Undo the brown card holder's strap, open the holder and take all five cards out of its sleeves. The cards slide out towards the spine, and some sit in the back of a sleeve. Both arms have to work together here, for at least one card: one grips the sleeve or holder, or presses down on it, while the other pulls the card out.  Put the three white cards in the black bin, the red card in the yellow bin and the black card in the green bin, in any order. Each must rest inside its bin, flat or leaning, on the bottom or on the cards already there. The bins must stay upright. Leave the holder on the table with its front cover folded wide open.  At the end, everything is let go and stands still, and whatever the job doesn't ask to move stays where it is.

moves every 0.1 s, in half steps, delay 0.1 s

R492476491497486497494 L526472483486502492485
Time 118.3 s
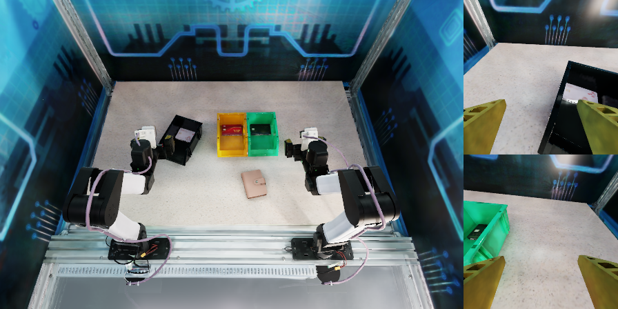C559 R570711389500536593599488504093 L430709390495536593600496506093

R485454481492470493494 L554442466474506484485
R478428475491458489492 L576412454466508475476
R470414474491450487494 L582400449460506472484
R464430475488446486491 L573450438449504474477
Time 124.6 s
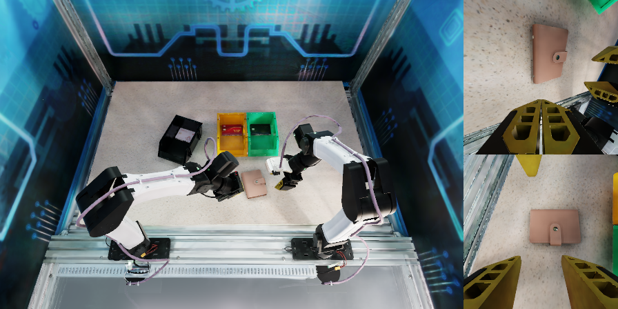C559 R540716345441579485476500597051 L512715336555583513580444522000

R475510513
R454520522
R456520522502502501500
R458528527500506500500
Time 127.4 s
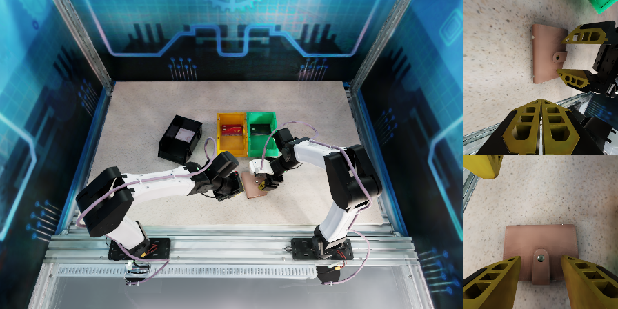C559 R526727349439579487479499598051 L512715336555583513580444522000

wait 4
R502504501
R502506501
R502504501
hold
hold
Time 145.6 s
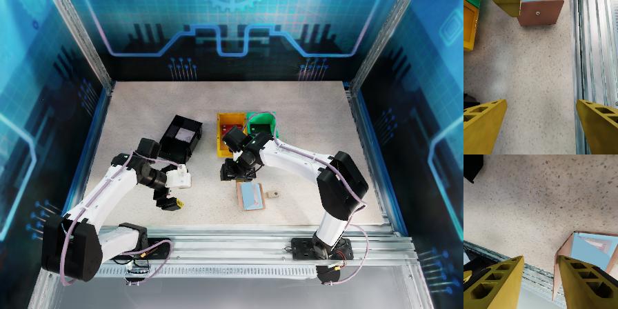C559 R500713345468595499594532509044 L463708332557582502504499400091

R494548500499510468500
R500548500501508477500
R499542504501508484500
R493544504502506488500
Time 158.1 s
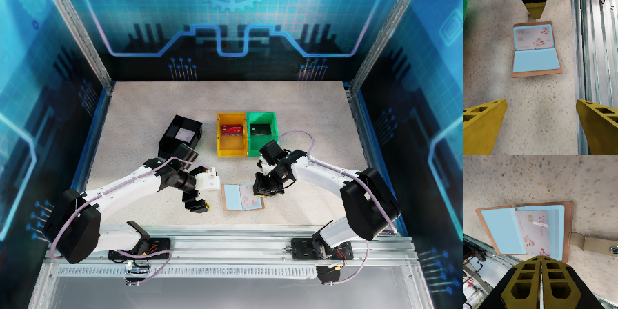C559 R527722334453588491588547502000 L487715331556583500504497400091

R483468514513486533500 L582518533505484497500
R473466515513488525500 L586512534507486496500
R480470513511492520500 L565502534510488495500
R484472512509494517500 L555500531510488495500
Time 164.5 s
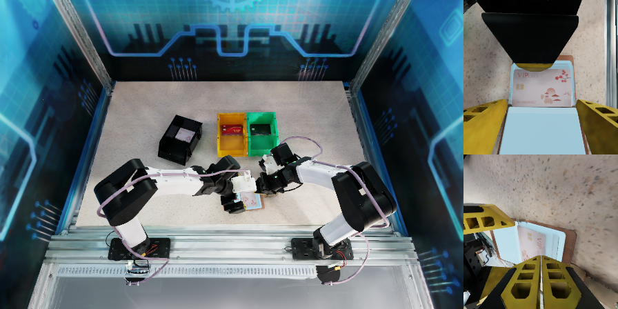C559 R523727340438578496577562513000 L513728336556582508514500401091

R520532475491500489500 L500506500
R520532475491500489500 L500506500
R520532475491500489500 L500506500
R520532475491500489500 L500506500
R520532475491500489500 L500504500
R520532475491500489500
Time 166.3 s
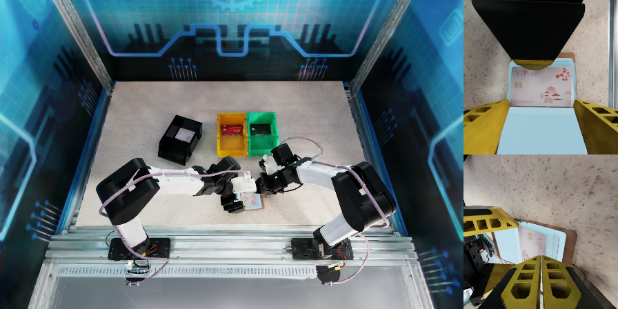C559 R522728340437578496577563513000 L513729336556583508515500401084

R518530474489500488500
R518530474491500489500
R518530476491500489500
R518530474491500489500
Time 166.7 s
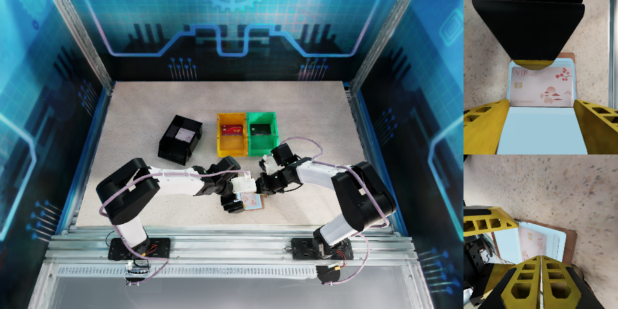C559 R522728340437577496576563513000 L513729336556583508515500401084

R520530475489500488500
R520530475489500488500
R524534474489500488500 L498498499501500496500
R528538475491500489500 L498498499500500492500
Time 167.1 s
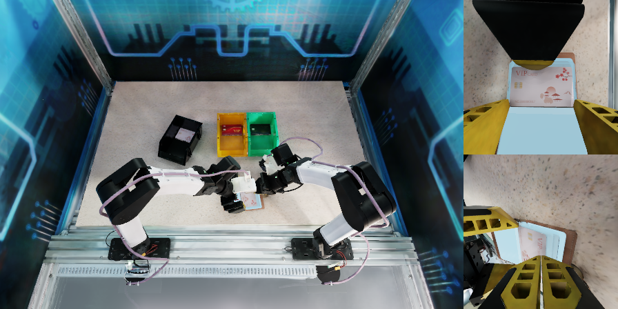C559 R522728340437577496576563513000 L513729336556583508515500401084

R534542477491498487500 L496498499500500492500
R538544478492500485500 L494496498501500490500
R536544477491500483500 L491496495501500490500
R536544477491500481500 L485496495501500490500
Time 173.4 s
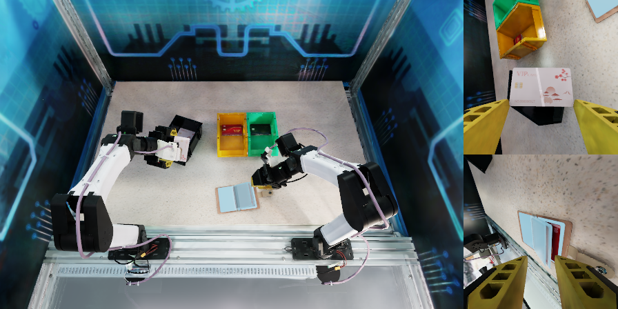C559 R523718342431572489571569510034 L450697372552574543481559421084

R499496504 L471496550513522506500
R499496504 L494506557503516503500
L514510567495510503500
L518510560491506502500
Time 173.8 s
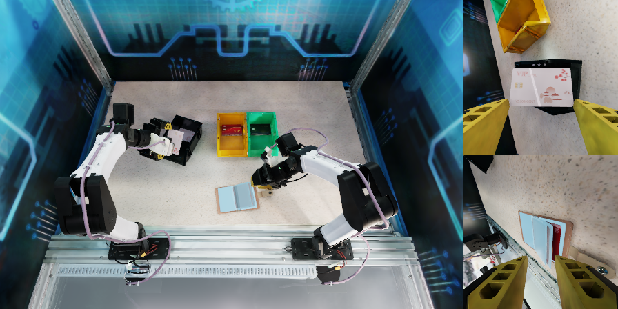C559 R522717342431572489571570510034 L446698380552574543474561425084

L522522559487504502500
L525534557482500505500
L520550552474498509500
L514564536466496511500
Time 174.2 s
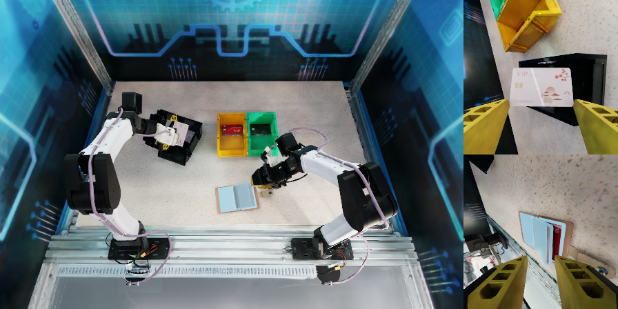C559 R522717342431572489571570510034 L450702392553576537469558425084

L506568516461494511500
L501564504461494511500
L501558496463494512500
L500542487470494510500
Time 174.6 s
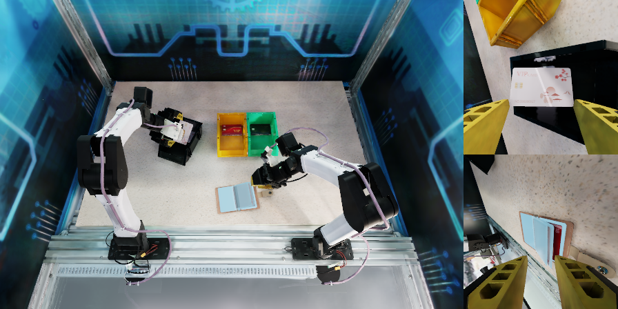C559 R522717342431572490571570510034 L451711397549582529467548419084

L502536486472494508500
L500534485473494507500
L501536490473494507500
L501538490473494507500
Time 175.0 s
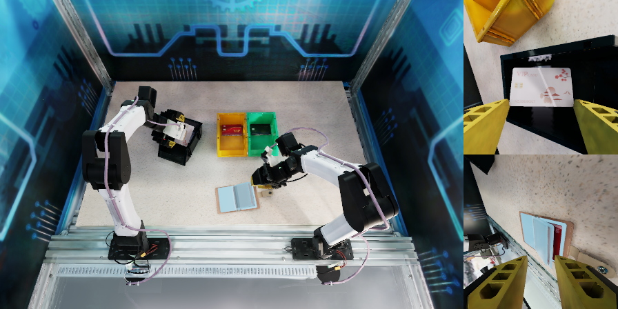C559 R522717342431572490571570509034 L451714398547585525466544417084

L502536488473494507500
L502536488473494507500
L500534487473494507500
L498530485475494505500
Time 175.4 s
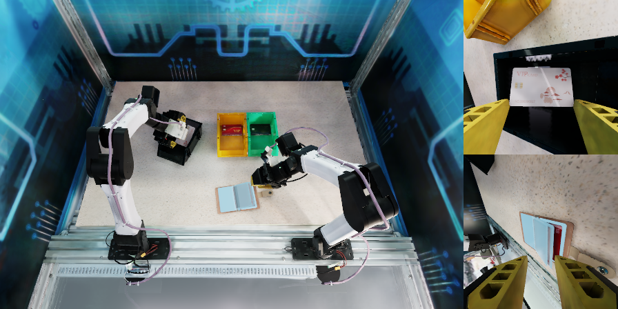C559 R522717342431572490571570510034 L452716398546586522465540415084

L497526482478494504500
L497522480480496504514
L497520480482496505507
L497520480482496505505
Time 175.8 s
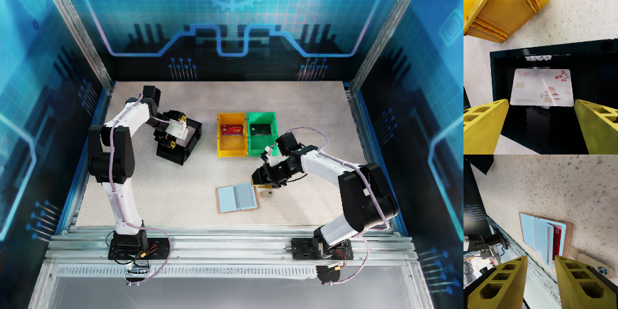C559 R522717342431572490571569510034 L452717399545587520465538414091

L499520483482496503500
L499518483482496503500
L498512485487496502500
L500506487491498502500
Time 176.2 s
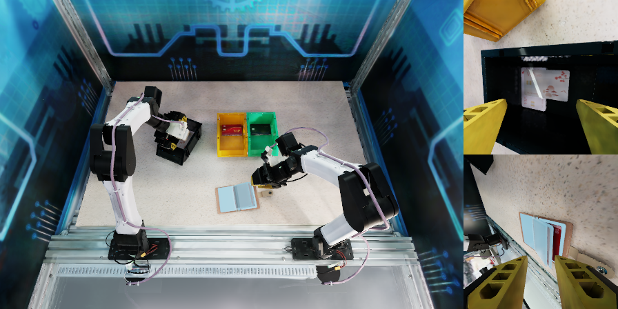C559 R522717342431572490571569510034 L451720397543589516466532411091

L500500492
hold
hold
L501498502
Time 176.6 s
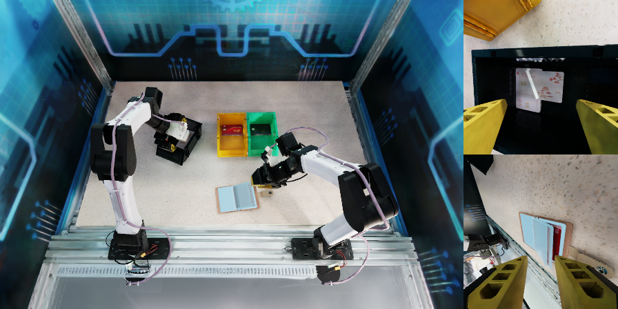C559 R522717342431572490571569510034 L451720396543589514467530411091

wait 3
R490504499 L497470495512500495500
R480508498 L495440488524500490500
R475512499 L494426486529500488500
R472516496 L496400486538502484500
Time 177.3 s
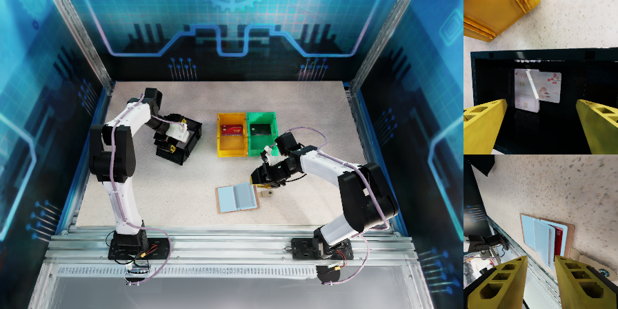C559 R520717343431572491571570511034 L451717393543589515467531411091

R470522495 L493388494545502482500
R475526495 L492402491542502483500
R485528494 L492406485543502482500
R495528494493500496500 L491406481543504482500
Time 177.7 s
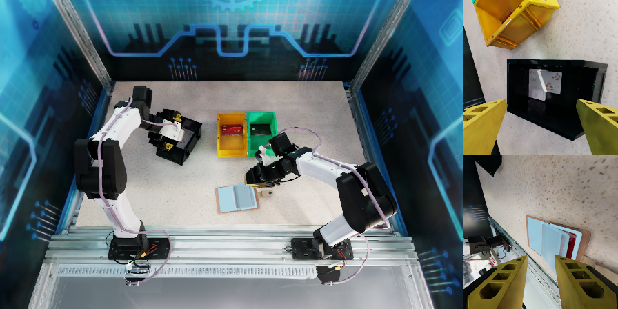C559 R516716343430571492570570512034 L450703391548582530471547417091

R502528492493500496500 L491418481538504484500
R503528490493500496500 L487424467525502487500
R503526490493500496500 L484436449512498489500
R503526490493500496500 L478446433499496489500
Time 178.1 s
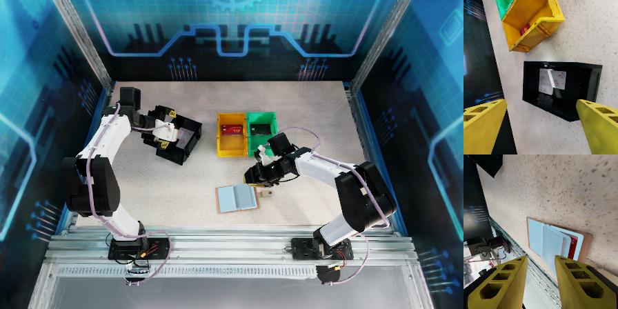C559 R516717344430571493570571512034 L448693387552575540475558423091

R503530488493500496500 L481462409486492490500
R503532488495500496500 L489474397478490489500
R503526488 L494486407478490489500
R502524492 L502492402472486488500
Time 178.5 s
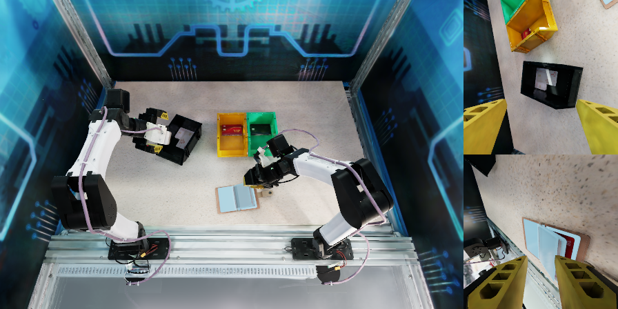C559 R516720343431572491571570510034 L445687376552577537480553418091

R502524494 L505498399467482486500
R502522492 L508500411470484487500
R503524490 L509502407469482486500
R502526492 L508504402467480486500
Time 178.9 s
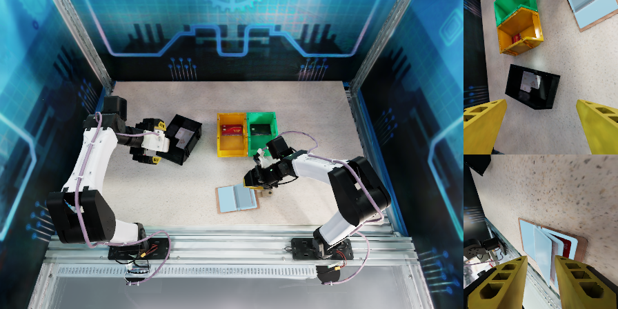C559 R516722343431572492571570511034 L445686364552580530488542410091

R502524492 L509504413470482487500
R502518492 L512510410469480486500
R502512492 L515518406464478487500
R502508492 L515518421470482487500
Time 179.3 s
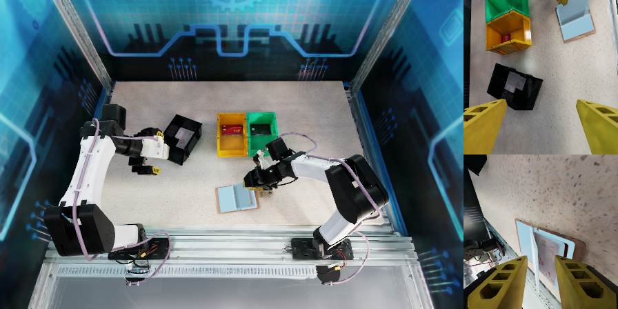C559 R516724343431572492571570511034 L446688353552582523498528404091

R503510490 L518526424476484489500
R503510488 L525536422480486490500
R505508491 L527540423482488490500
R504506495 L529544431484488491500
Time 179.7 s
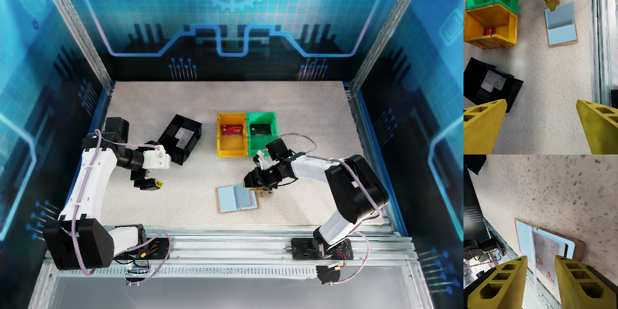C559 R516725343431572491571570511034 L448692343553583517505517402091

R503502497 L528550442484488491500
R501502498 L529554446486488492500
L522538469494490492500
L518528480500490494500
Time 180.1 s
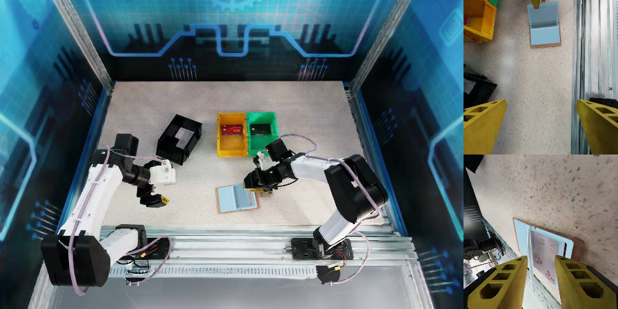C559 R516725342431572491571570510034 L452701331554584508510503401091

L517526486502490492500
L518528482502492492500
L515526486502494494500
L514520489502494494500
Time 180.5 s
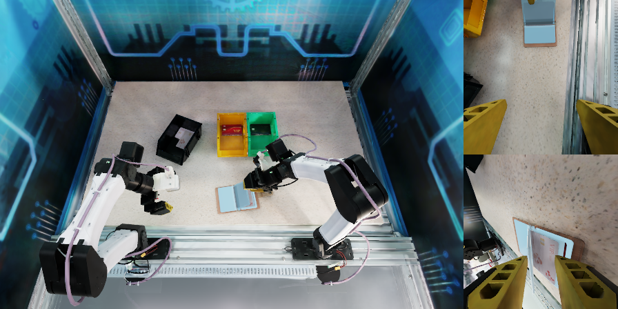C559 R516725342431572491571570510034 L454704328554584507513500401091

L512518493504494495500
L511516493504496495500
L510516495506496495500
L510516495504496495500
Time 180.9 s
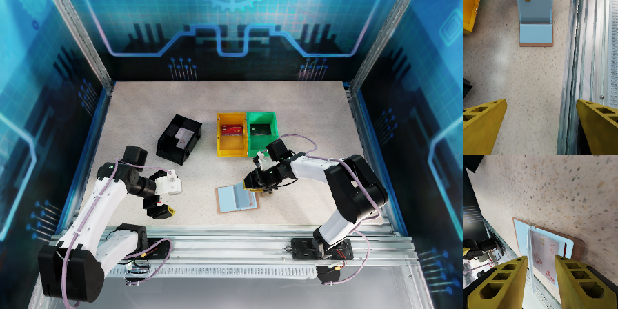C559 R516725342431572491571570510034 L455706325555583506515497401091

L508516494506496495500
L507512498506498495500
L504508501507498496500
L503506503507500496500
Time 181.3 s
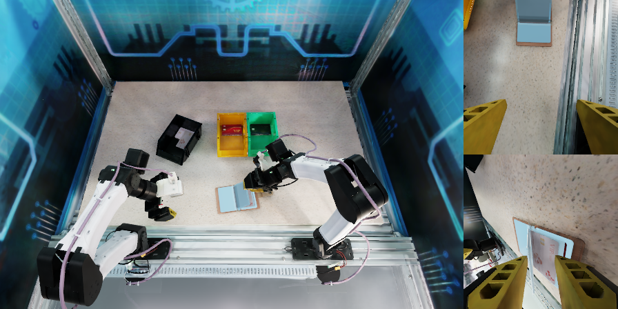C559 R516725342431572491571570510034 L456707324555583506516496401091

L503508503507500496500
L503508503507500496500
L503508503507500496500
L503504503507500496500
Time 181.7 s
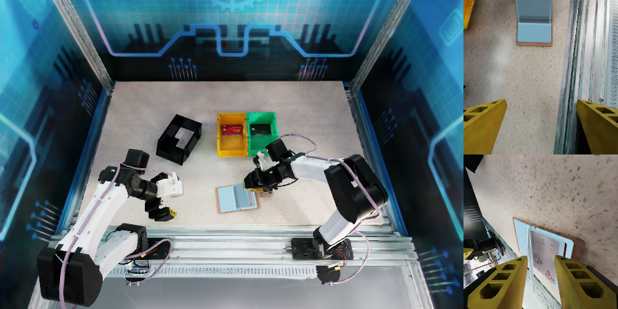C559 R516725342431572491571570510034 L456708324555583506516497401091

L503498505506500495500
L503498503
L504498501
hold
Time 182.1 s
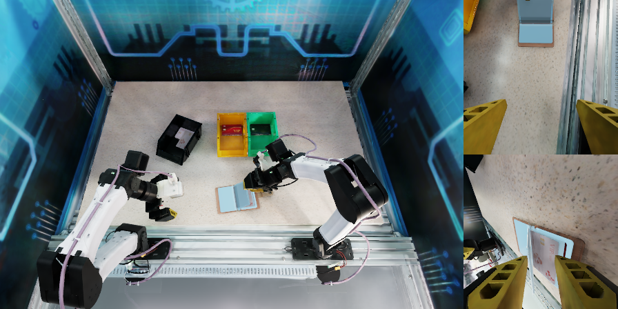C559 R516725342431572491571570510034 L457708325556582509516499401091

hold
hold
hold
hold
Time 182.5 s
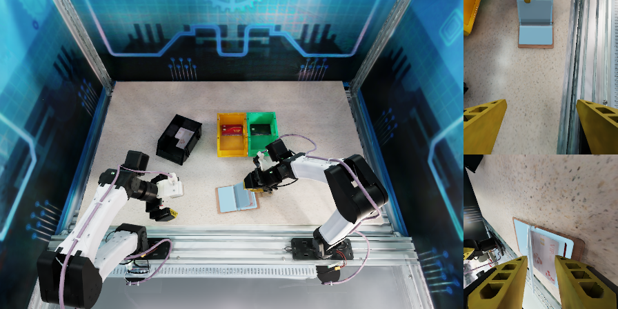C559 R516725342431572491571570510034 L457708325557582508516499401091

R492494498
R484488497
R478482498500500500505
R473476500500500500505
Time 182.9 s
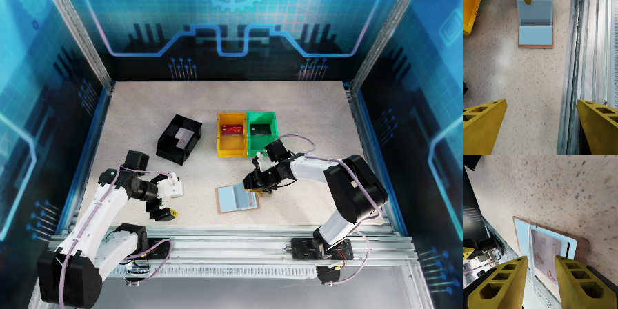C559 R514725341431572490571570510036 L457708325557582508516499401091

R466466502502500492500
R459454504505502485500
R455448510509502476500
R457450512511504470500
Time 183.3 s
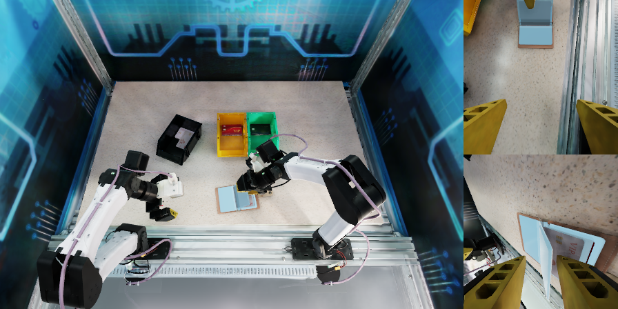C559 R509723339436575488575566511039 L457708325557582508516499401091

R464460510509506461500
R469474507509508455500
R469492505509510450500
R472504504507510448500
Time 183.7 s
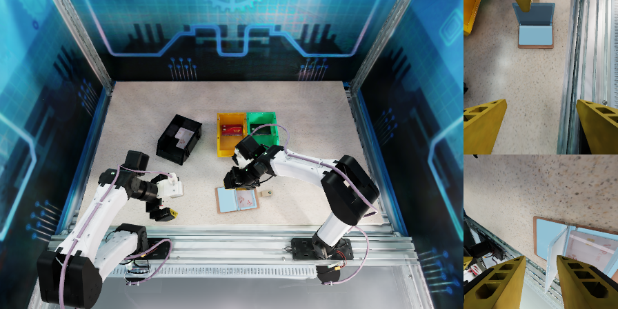C559 R500717339449586491584552516039 L457708325557582508516499401091

R472512504507510450500
R471514506508510452500
R488508507506510466500
R505500510504508478500
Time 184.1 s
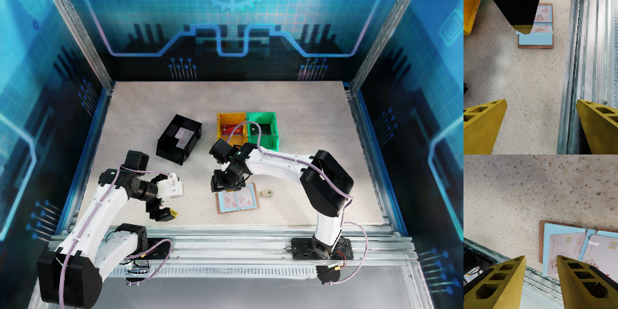C559 R491720338468595494593532517039 L457708325557582508516499401091

R545484509502508494484 L527508506
R568472510502506509484 L555514512
R585464509501506519491 L573520520
R584460512503502532487 L577520535501492502500
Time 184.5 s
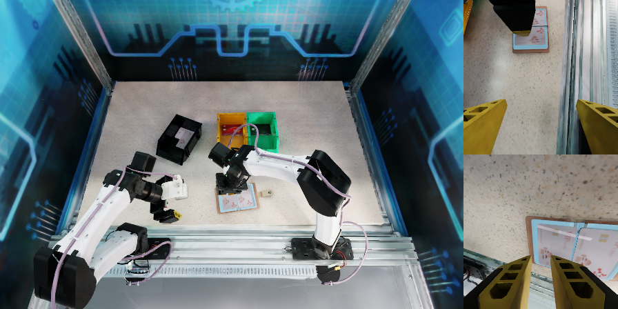C559 R499723336475597493596526513023 L462709323558581505511498401091

R565466513504498543488 L578522546503486503500
R553480510505494545494 L577524550505484504500
R550492507504492549488 L581520551508484502500
R548494508505490552488 L585516552510484501500
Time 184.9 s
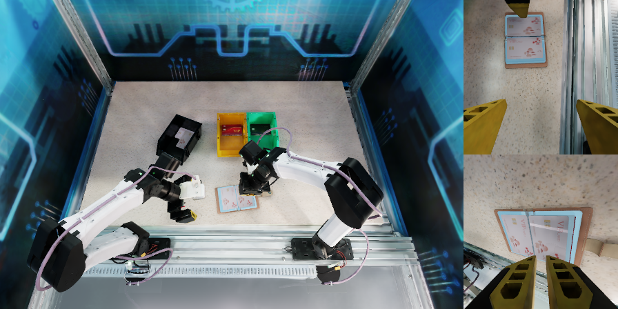C559 R515723336464593491593537507006 L474714324556583501509495401091

R545494511507488552500 L587514553511484499500
R517482513512488543500 L592508556511486497500
R492470514515486534500 L598498563514486494500
R477464514515486525500 L600490565517488491500
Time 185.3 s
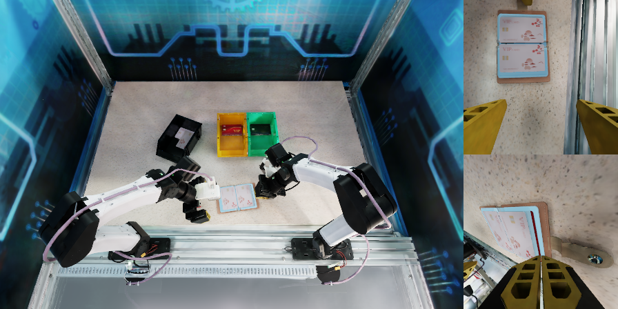C559 R525727335449585489585552504000 L486721326553585499512492401091

R480466513515490521500 L579484557517490491500
R484468512512492516500 L568486552517490492500
R486470511512494514500 L564486546514492494500
R489476509509494511500 L563490542514492494500
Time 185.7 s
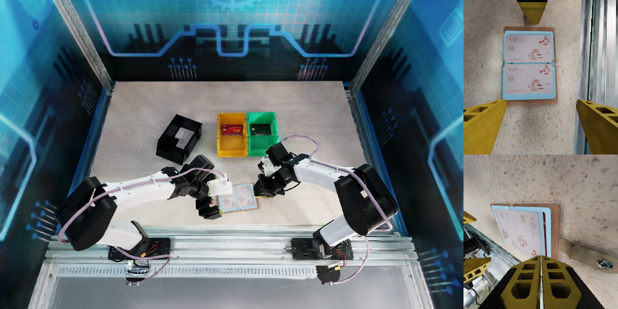C559 R523725336445583490583556508000 L494722329554584502513494401091

R493486508506498508500 L557490540512494493500
R498494506 L549488538512494493500
R501496504 L547486537512494495500
R501498504 L546486535512494495500
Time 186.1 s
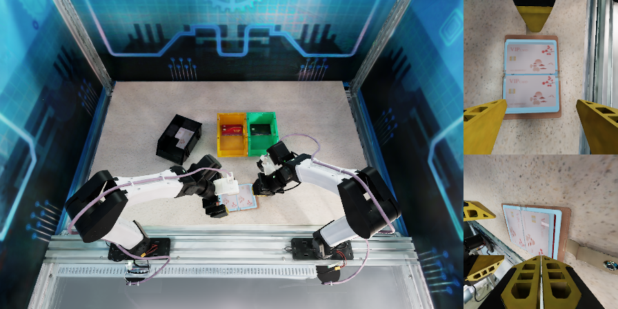C559 R522723336442581491580559512000 L499723331554584503514494401091

L545488532512494495500
L543490532512494495500
L541490531512496495500
L537486530512496495500
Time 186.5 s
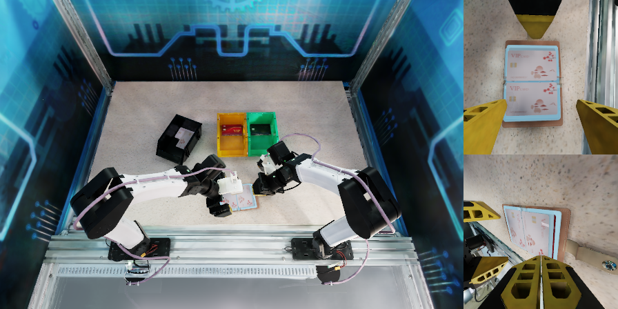C559 R522723336441581491580559512000 L502724332554584503514494401091

L533484531512496495500
L529484528512496495500
L527486527512496495500
L526488526511496497500
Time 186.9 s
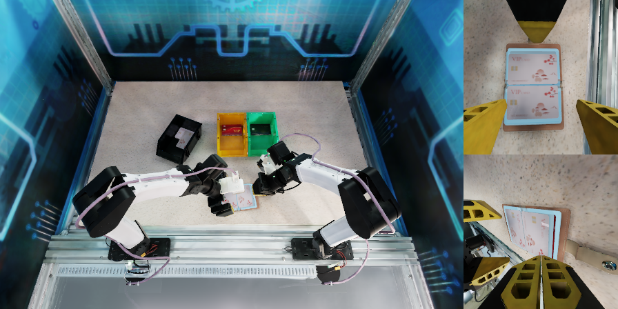C559 R522723336441581491580559512000 L503723332554584503514495401091

L526488526511496497500
L521488521509496497500
L512492514507496498500
L506496508
